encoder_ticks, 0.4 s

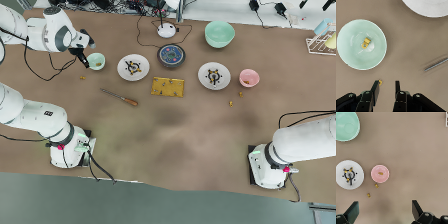R joints 5 -3 -7 -90 0 85 1, 521 -539 510, -2 0 -100, -3 -100 0, 88. L joints -4 -7 3 -152 0 146 46, 418 517 140, -1 -2 -100, -73 -68 1, 30. Camera -230 -12 1044, 40 3 -92, 9 -100 1
2109,2008,1968,1020,2048,3016,2061,88,1999,1972,2077,313,2044,3704,2574,30

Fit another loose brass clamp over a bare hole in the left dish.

2109,2008,1968,1020,2048,3016,2061,88,2021,2046,2132,286,2058,3810,2879,29
